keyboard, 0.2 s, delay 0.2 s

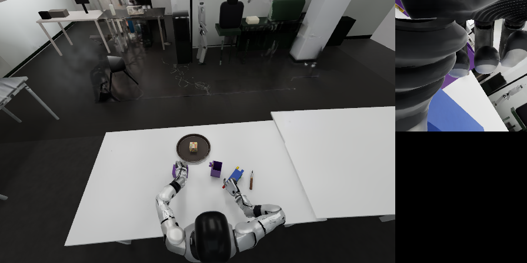R 201 995 395, 36 69 63, 76 18 -62, 77, tips -15 -58 134, -15 -151 127, 4 -79 86, 19 -84 84, 33 -87 74. L -127 1004 493, -26 97 1, 4 0 100, 80, tips -21 52 138, -22 149 129, -1 79 85, 14 83 83, 28 83 77. Camera 1062, -1 77 64, 100 2 0

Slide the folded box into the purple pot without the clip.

R> z4 L> d1 x54
